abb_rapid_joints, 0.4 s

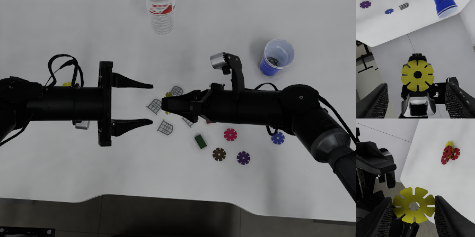R joints 17 98 -56 86 55 -53, 295 -2 232, 11 92 -37, 34 -39 -86, 40. L joints -15 89 -50 -83 58 -38, 286 51 245, 17 -91 -38, 93 2 37, 57. Camera 104 -22 874, 24 2 -97, 7 -100 0
T_ROB_R: MoveAbsJ [16.8,98.1,-56.1,86.3,54.6,-53.1], vmax, fine, tool0;
T_ROB_R: g_MoveTo 39.8;
T_ROB_L: MoveAbsJ [-14.8,89.1,-49.7,-83.2,57.7,-38.1], vmax, fine, tool0;
T_ROB_L: g_MoveTo 56.8;

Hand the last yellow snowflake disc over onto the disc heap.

T_ROB_R: MoveAbsJ [17.0,98.0,-56.1,87.3,54.8,-54.1], vmax, fine, tool0;
T_ROB_R: g_MoveTo 28.5;
T_ROB_L: MoveAbsJ [-15.3,89.4,-49.9,-83.6,57.6,-38.0], vmax, fine, tool0;
T_ROB_L: g_MoveTo 57.5;
